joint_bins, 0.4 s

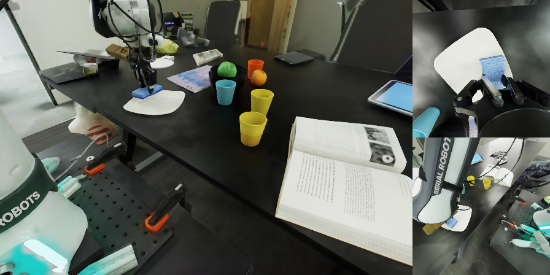R joints 7 50 35 -102 -41 138 66, 496 407 46, 1 0 -100, 3 100 0, 47. Camera 53 -309 395, 60 54 -59, 66 -75 0

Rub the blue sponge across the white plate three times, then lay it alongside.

128 128 128 128 129 128 128 21
